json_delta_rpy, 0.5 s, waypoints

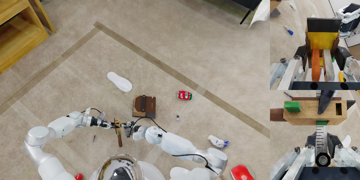R 407 27 250, 38 65 -66, 80 12 58, 18. L 398 65 252, -13 -96 -25, -55 -15 82, 44. Camera 80 -30 1531, 43 -2 -90, -1 -100 2

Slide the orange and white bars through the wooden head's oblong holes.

{"right": {"position": {"x": -0.9, "y": 1.0, "z": 0.0}, "grip": 0.32}, "left": {"position": {"x": 0.0, "y": 0.2, "z": 0.1}, "grip": 0.00}}
